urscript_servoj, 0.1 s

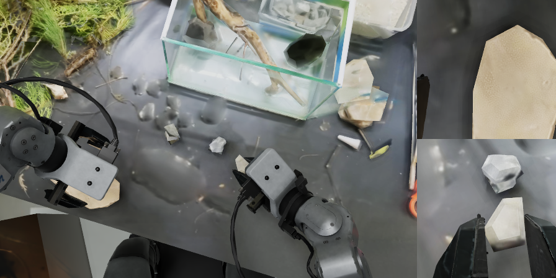R joints 4 -25 9 -42 2 56 36, 225 -86 51, 53 55 -64, 72 -69 0, 21. L joints -51 75 -58 -10 -12 1 -70, 210 141 57, -20 -38 -90, -89 45 0, 79. Camera 149 7 713, 18 -6 -98, 0 -100 6
servoj([0.0659, -0.4344, 0.1633, -0.7375, 0.0336, 0.9702, 0.6214]) # right
rq_move(187) # right
servoj([-0.8966, 1.3140, -1.0117, -0.1716, -0.2016, 0.0241, -1.2188]) # left
rq_move(1) # left

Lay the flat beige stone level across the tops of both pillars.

servoj([0.0241, -0.4406, 0.1689, -0.7191, 0.0393, 0.9807, 0.6372]) # right
rq_move(255) # right
servoj([-0.8809, 1.3333, -1.0163, -0.1745, -0.1963, -0.0052, -1.2205]) # left
rq_move(0) # left
